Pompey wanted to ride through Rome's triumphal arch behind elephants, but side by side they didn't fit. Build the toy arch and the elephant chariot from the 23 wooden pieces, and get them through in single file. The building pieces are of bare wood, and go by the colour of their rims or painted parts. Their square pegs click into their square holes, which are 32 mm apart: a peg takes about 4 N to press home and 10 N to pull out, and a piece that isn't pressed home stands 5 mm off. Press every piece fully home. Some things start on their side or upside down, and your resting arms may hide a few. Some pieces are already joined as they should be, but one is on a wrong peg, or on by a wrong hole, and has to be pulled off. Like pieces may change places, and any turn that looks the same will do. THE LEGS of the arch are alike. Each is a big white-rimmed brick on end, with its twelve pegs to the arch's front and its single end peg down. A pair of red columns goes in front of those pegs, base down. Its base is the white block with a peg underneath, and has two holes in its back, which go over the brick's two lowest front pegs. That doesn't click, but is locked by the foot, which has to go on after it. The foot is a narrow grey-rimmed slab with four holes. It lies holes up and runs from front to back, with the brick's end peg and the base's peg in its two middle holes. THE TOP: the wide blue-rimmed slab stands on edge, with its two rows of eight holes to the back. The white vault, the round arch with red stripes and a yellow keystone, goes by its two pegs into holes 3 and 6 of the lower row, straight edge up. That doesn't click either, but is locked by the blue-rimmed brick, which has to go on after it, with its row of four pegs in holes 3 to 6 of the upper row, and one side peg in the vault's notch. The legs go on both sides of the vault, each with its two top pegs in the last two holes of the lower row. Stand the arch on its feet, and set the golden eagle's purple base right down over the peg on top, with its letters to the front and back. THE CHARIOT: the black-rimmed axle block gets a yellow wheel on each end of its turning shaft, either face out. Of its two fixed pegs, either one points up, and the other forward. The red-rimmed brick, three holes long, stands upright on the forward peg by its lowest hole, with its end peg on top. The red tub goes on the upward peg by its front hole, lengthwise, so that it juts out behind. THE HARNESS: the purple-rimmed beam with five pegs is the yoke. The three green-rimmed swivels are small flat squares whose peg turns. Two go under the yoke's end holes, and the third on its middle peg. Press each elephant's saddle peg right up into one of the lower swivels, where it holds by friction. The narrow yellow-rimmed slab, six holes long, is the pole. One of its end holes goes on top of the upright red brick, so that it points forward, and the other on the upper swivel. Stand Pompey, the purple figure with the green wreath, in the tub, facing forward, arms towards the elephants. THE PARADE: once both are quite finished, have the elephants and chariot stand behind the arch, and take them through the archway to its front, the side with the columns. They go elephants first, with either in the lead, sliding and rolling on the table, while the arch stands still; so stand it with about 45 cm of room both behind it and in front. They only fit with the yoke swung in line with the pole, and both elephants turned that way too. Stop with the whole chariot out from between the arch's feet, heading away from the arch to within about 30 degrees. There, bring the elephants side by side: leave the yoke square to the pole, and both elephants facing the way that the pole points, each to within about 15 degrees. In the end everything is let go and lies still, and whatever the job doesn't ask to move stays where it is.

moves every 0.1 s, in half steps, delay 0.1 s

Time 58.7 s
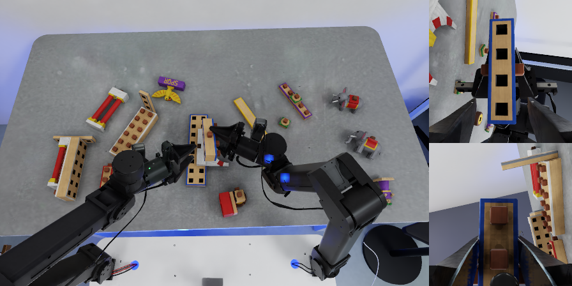C567 R493677336410497544486597478031 L486671318578529555519404523049

R499490494502496509490
R501490496
R498494498
R498494498
R500494498
R500496498
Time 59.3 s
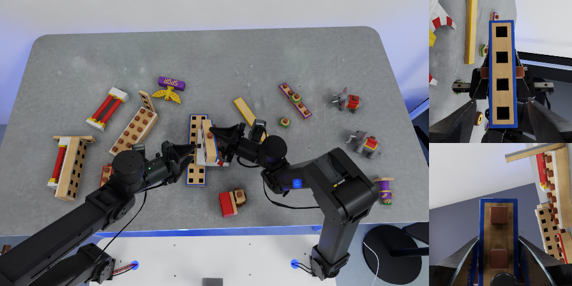C567 R493676335409493542482596477031 L486671318578529555519404523049

hold
hold
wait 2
L515502507
L530504513
L524498511
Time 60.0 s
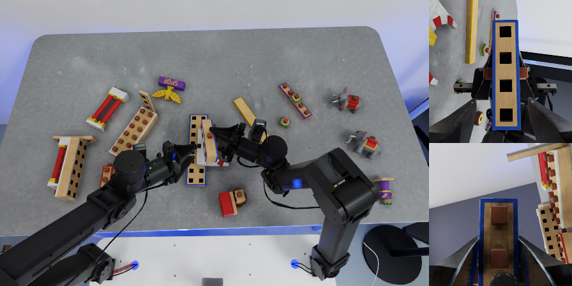C567 R493676335409492541482596478031 L487672318579529554519405524049

L519492516
L518496520
L520500521
L515498515
L512496513
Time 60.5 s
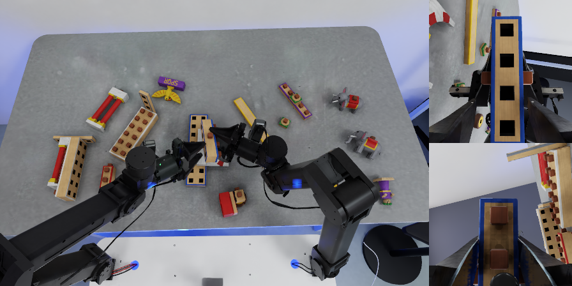C567 R493676335409492541482596478031 L492673320579530554520405524049

L512496513
L513498515
L513498515
L512498513
L508496510
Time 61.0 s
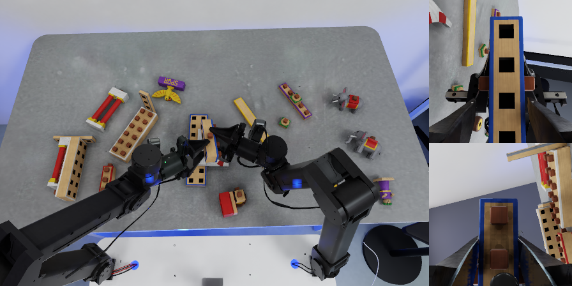C567 R493676335409492541482596478031 L495674322579530554520405524049

L505494507
L503494507
L501494506
L501494506
L501496506
L501498504
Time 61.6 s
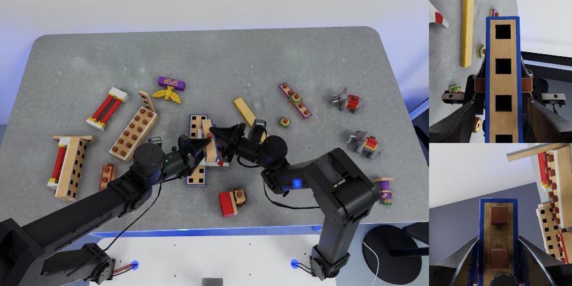C567 R493676335409492541482596478031 L496674323579529554519405523049

hold
L500498502502498498460
L500500500500498498460
L500502500500500500465
L500500500500500500470
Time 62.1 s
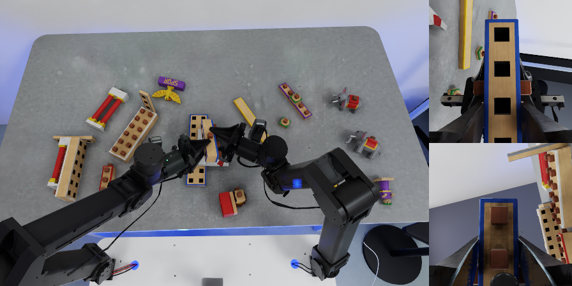C567 R493675335409492541481596478031 L496674324578529555519404523031

L500500498500500500470
L500500498500500500470
L500500500
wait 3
R500500500498500500516 L496498499501498506490
R500500500498500500516 L492498500501498513490
R500502500500500500514 L482498500502496527490
L477492501504496538490
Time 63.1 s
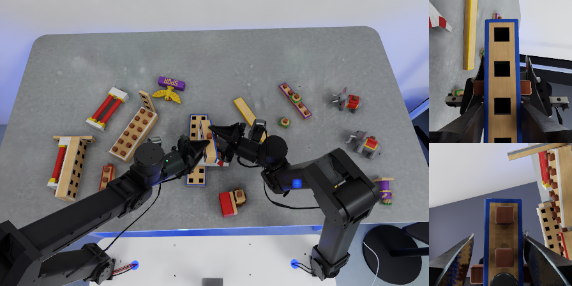C567 R493675334409492541481596478045 L495674323576533556523406524031

R527504489 L477498503505496542490
R554506477 L479512504503498542490
R552502478 L483516503503500533490
R538504484509500494500 L484516507503502533490
R531512488515498485500 L483518511504502540490
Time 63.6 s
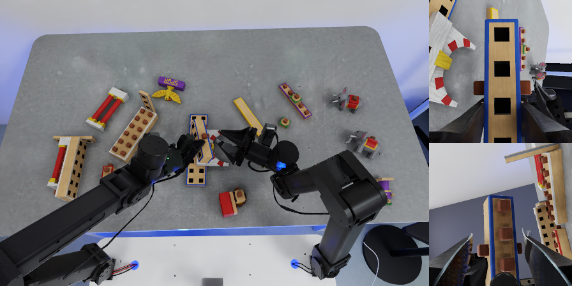C567 R501677331410493542482596478046 L490675324564551558547415522031

R521522498526500475500 L481522512505502546490
R509528506531498470500 L479526510504504548490
R502530511533498468500 L478526510502506547490
R501526513535496469500 L478524510502508547490
R502524511535496469500 L478524508500510547490
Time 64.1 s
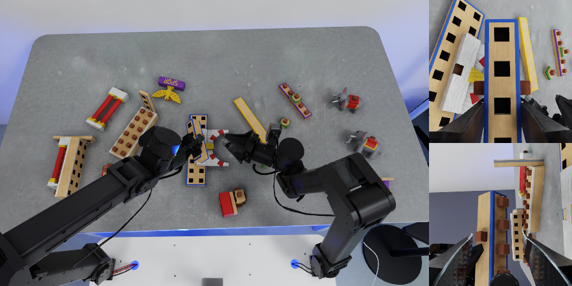C567 R505682332409502540501600498046 L487680326546568557573434519031

R502524511535494469500 L478524508500510547490
R502524509535492469500 L478522508500512547490
R504524509537490469500 L478522508501512545490
R505522507537490469500 L479522510499514545490
R505522505537488471500 L479522510498514547490
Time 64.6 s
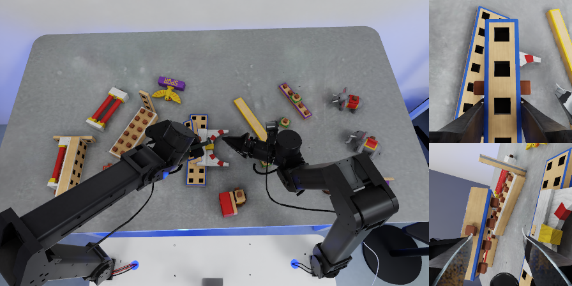C567 R505688334408514537524594524046 L483685328526580554592463512031

R505520503537486471500 L485528515496516546490
R507520504536486473500 L490536518496516546490
R506516501534486475500 L492552519496514540490
R506514501531486478500 L493556515497512532490
R504510501526488483500 L493552513499508524490
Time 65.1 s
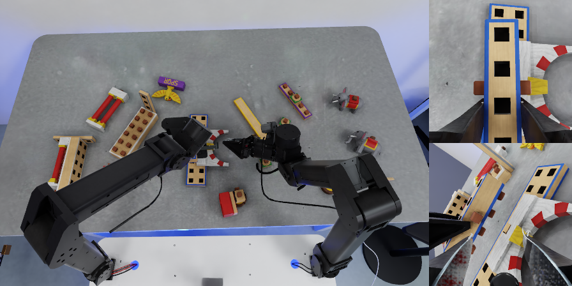C567 R507693334409524533538578550046 L481695331505587549600493502031

R502504500516492491500 L497526512501506513490
R504506501519490488500 L498506508503502507490
R506508501528484482500 L497498503
R509512498533480478500 L495498503
R507512495535478479500 L496500501
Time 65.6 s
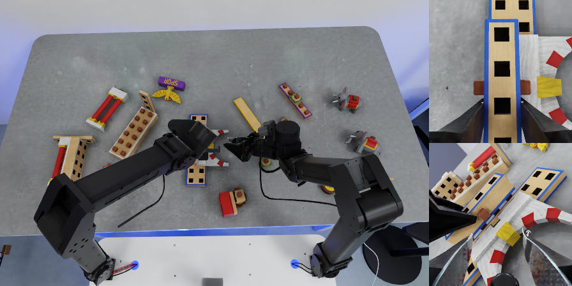C567 R508695335409529529542562567046 L481700332501587549600500498031

R509510494537478479500 L495500503
R509508494537476481500 L496500501
R510506492537474481500
R510506490536474483500
R509504488536474485500
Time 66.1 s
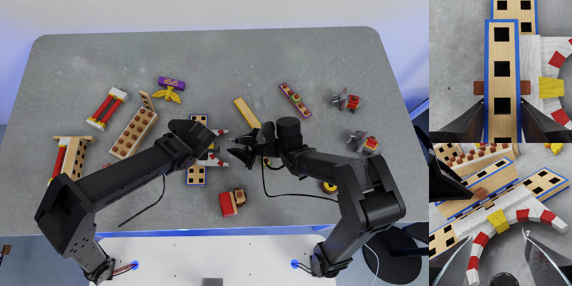C567 R510698333410537523536534587046 L481700333500587549600501499031

R509502488536472485500
R509498488535472487500
R511498486535472489500
R506498489522480494500
R501496494511490498500
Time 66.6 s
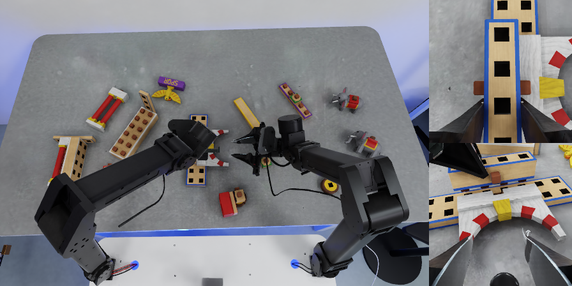C567 R513699331410541515520506598046 L481700333499587549600501499031

R498494498
R498494500
R498496500
R498496500
R498496498
hold
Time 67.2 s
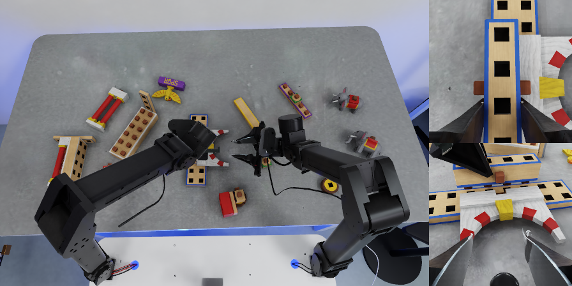C567 R513698331410542514517503599046 L481700333499587549600501499031

hold
hold
hold
L500504502500502498490
L500512502
L502516502501502496490
